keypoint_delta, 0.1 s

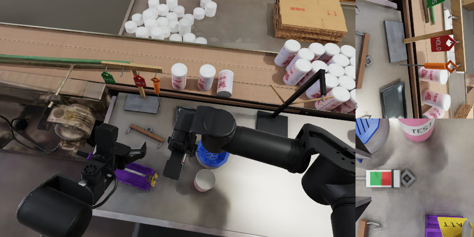R 15 700 201, 0 100 0, -95 0 30, 54. L -158 613 224, 23 58 78, 95 2 -30, 107. Camera 785, 0 90 43, 100 0 0

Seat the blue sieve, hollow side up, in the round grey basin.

R501525502504501499496501501
